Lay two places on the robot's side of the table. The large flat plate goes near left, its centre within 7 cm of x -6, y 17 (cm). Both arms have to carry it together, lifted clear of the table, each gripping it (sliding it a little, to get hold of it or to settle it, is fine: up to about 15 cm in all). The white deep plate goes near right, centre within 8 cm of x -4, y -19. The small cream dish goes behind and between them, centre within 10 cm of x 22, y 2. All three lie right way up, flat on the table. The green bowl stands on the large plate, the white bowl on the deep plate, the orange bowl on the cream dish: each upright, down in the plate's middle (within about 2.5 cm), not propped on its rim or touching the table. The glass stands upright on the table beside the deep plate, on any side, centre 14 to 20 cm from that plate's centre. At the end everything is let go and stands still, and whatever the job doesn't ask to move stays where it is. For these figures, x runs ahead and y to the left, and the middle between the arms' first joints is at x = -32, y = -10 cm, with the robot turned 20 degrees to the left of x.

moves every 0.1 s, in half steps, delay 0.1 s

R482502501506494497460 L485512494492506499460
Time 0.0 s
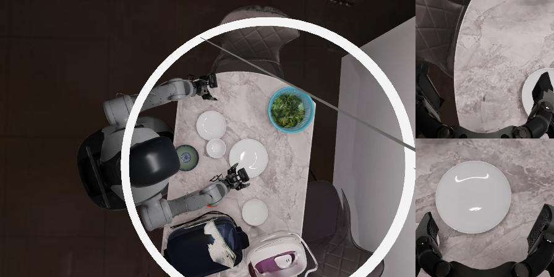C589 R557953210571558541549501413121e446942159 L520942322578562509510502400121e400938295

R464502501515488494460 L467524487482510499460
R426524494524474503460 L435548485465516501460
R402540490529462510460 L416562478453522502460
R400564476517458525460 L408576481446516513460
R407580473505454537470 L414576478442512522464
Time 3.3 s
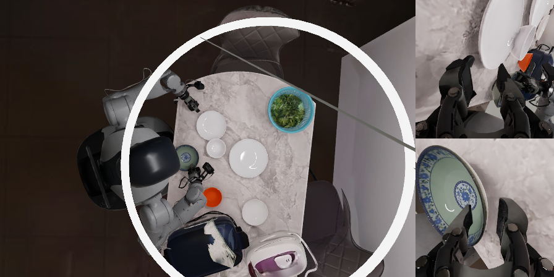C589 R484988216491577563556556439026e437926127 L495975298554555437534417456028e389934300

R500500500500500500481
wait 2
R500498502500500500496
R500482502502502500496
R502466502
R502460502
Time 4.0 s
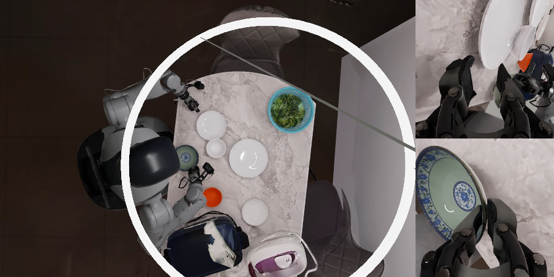C589 R484986216491577563555556439006e437925126 L495975298554555437534417456028e389934300

R502462502
R500478502
R500490500e508492487
R500498498e508492489
hold
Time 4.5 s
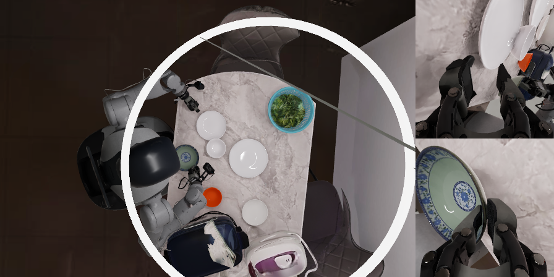C589 R485981216492577564555557439006e437925125 L495975298554555437534417456028e389934300

hold
hold
R517486496500502498496
R531474492500506498496
R565452483500514498496
R586438478500520498496e550496487
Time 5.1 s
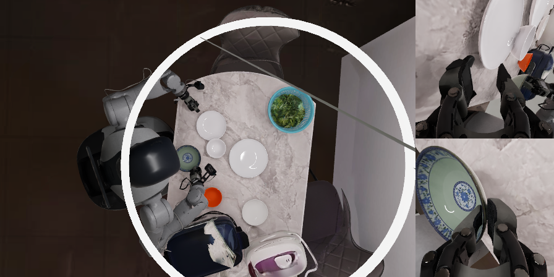C589 R488977215493577564553557437006e439924125 L495975298554555437534417456028e389934300

R611440471501536496496e546494486
R618452464499548496496
R621472470498554498495
R622484483500556498496
R627490500503544496495
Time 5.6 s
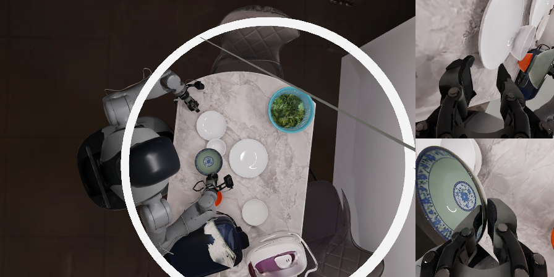C589 R515967210518578561525556421006e449926126 L495975298554555437534417456028e389934300

R629492514502528498496
R631498518502520498496e597518542
R629502518501516496496
R607522513500514498496
R591536511500516498495
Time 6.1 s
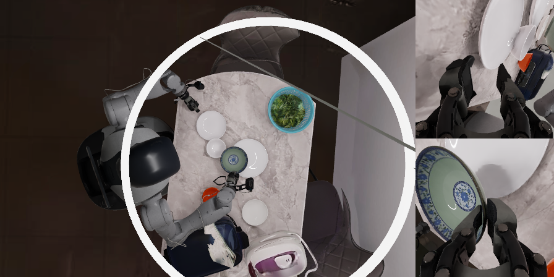C589 R546968213532577555507556417006e466932136 L495975298554555437534417456028e389934300

R570550508502516500496
R558554506502514500495
R550558503500514500496
R546554504500512500496
R527540506502506500496
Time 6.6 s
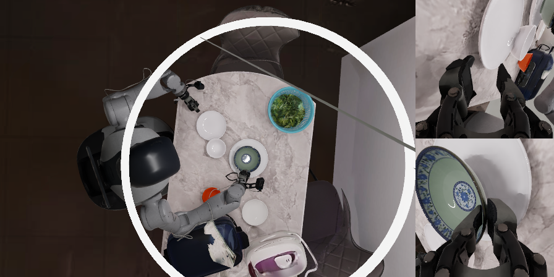C589 R562982214539577550497556417006e472935146 L495975298554555437534417456028e389934300

R512526504
R504510503
hold
hold
hold
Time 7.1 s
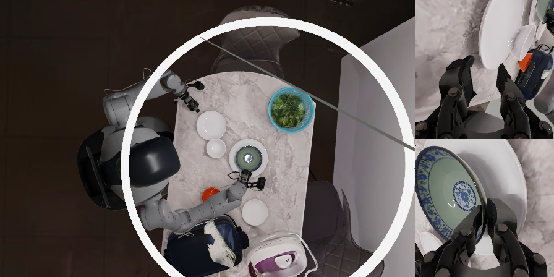C589 R564987215540577550495556418006e473936149 L495975298554555437534417456028e390934301

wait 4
R500500500500500500516 L516514490500504500500
R500502500500500500516 L531528482500510500500
R498486488500500500513 L541534469500510500500e539504528
R495474477 L543536464500508500500e537504523
R497456463 L531532466
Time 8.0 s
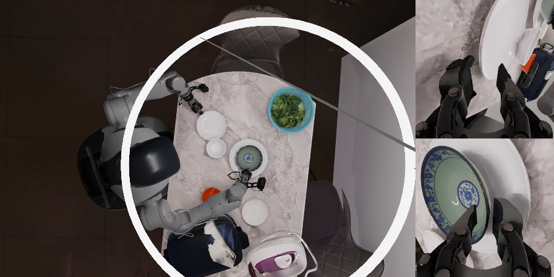C589 R564984214540576551496557418021e474935148 L501981294551556434532417455028e394935303

R496444457 L526524469
R530466446504478501500 L515512482
R561494436508456499500 L507504491
R569512425514458502500 L504500499
R555514437523462507500 L503498496e496496514
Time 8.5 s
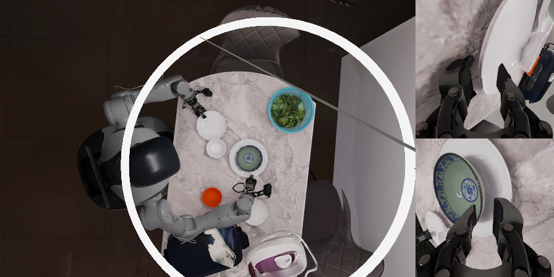C589 R570976204528572564514562423021e482929143 L505985290550556433532417454028e399936303

R536520457519476509500 L503498496e496496514
R528518470513488506500
R512512489507494505500
R505508497
hold
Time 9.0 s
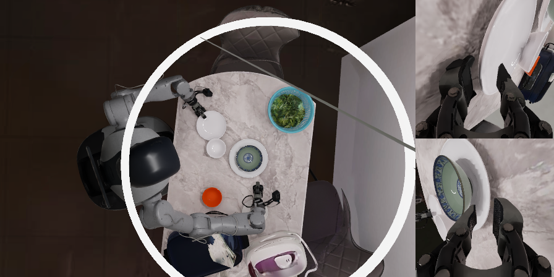C589 R577979195513564576524572435021e497921147 L505985289550556433531417454028e398936305

R496504499e499496492
R496506497e499496490
R497506492
R497504492
R497504494
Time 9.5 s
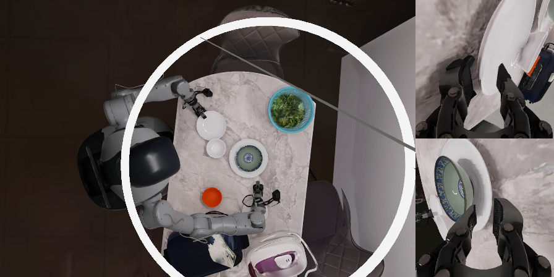C589 R577979196513563576524573436021e497920147 L505985289550556433531417454028e398936305

R497506494
R497506494
R497506494
R497506494
R497506494
R499506496
R498504498
hold
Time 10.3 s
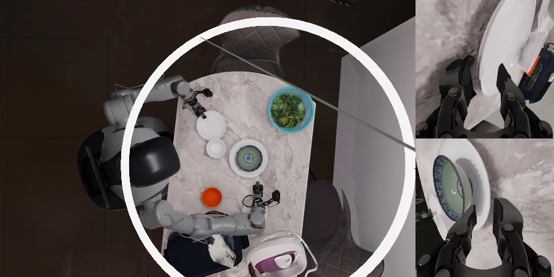C589 R577979195513564576523573435021e497920146 L505985289550556433531417454028e398936305

hold
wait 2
L500500500500500500473
L500500500500500500473
L500500500500500500485
hold
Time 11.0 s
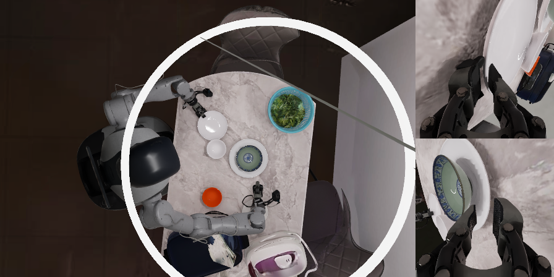C589 R576979195512564576523572435021e497920146 L505985289550556434531417454004e398936305

hold
hold
L499482504
L499466508
L501460518
L501464522
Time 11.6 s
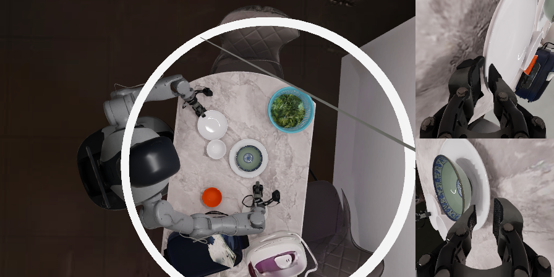C589 R576979195512564576523572435021e497920146 L505981290549556433532417454004e398935306

L502478516
L505490507e496496514
L502496500e497496510
hold
hold
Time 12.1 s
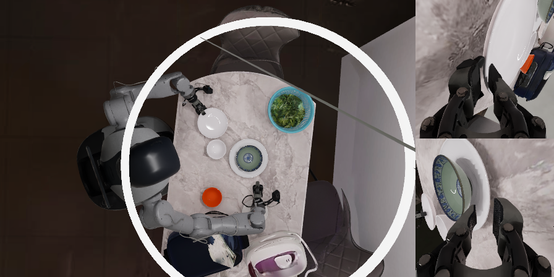C589 R576979195512564576523572435021e497920146 L505978293550556434532417454004e397934309

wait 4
L499480496
L497460494
L489430474502504498497
L482412457502506498497
L471434419501512496497e471490508
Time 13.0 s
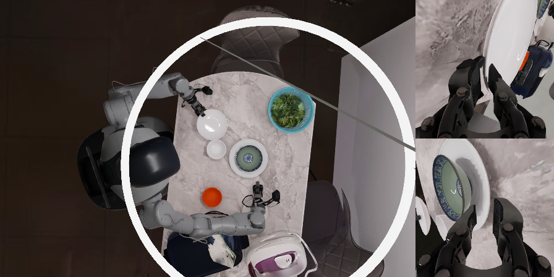C589 R576979195512564576523572435021e497920146 L504967289549556433532417453004e395934309

L465470390500516498497e472492500
L455500371500518502497
L461508371500516500497
L466514370498516500497
L468514370498516500497
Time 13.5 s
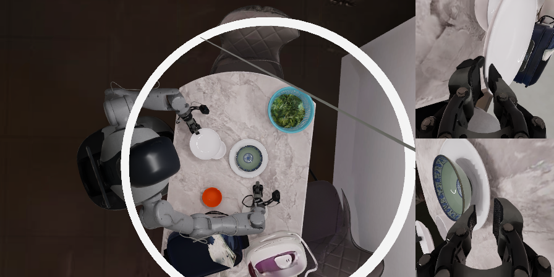C589 R576979195512564576523572435021e497920146 L495963261541556428525417449004e390933305

L478518372498514500497
L485520373498512500497
L491538392500510502497
L494550410500508500497
L498566443
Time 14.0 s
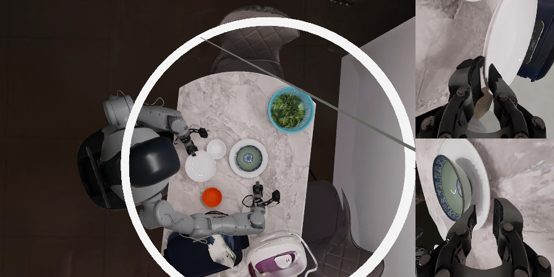C589 R576979195512564576523572435021e497920146 L491970232533556424519417447004e391936296

L495570465498504500497
L496562485
L499546490
L503528494
L503520496
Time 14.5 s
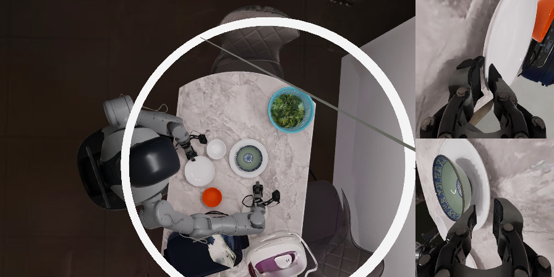C589 R576979195512564576523572435021e497920146 L490985225532556423518417447004e393937292

L502508498
hold
Le499500490
Le499500490
hold
